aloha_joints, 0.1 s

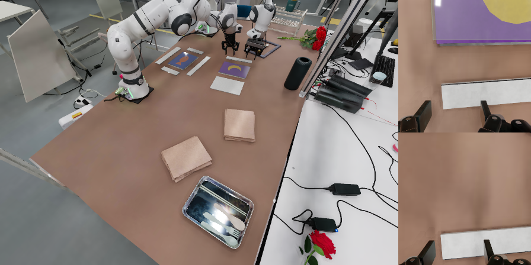R joints 50 65 24 -58 -30 123 -21, 362 193 35, 10 7 -99, 99 13 11, 63. L joints -8 39 -25 -105 19 133 41, 529 215 36, -12 1 -99, -99 -13 11, 63. Camera 819 -1102 767, -30 51 -80, 87 50 -1
[-0.135, 0.684, -0.444, -1.836, 0.338, 2.325, 0.712, 0.71, 0.867, 1.131, 0.424, -1.012, -0.517, 2.151, -0.370, 0.71]

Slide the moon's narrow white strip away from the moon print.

[-0.114, 0.590, -0.493, -1.832, 0.285, 2.247, 0.720, 0.73, 0.808, 0.881, 0.465, -1.358, -0.507, 2.210, -0.284, 0.72]
